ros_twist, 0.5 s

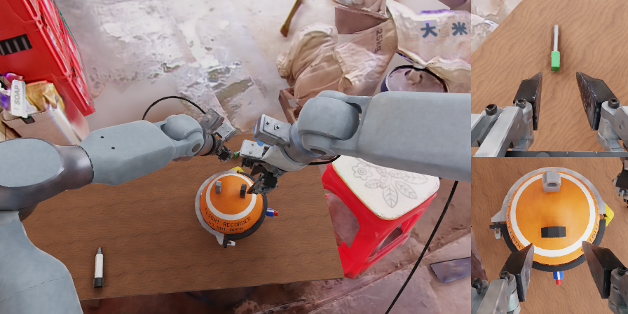R 423 -31 693, 11 36 -93, 96 -27 0, 48. L 618 12 512, 32 -38 -87, -75 -66 0, 32. Camera 103 31 1381, 50 -4 -87, -8 -100 0

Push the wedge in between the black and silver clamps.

right_twist: {linear: {x: 0.003, y: 0.019, z: -0.052}, angular: {x: -0.02, y: 0.00, z: -0.02}}
right_gripper: {position: 0.043}
left_twist: {linear: {x: 0.024, y: -0.016, z: -0.051}, angular: {x: 0.00, y: 0.00, z: -0.06}}
left_gripper: {position: 0.024}
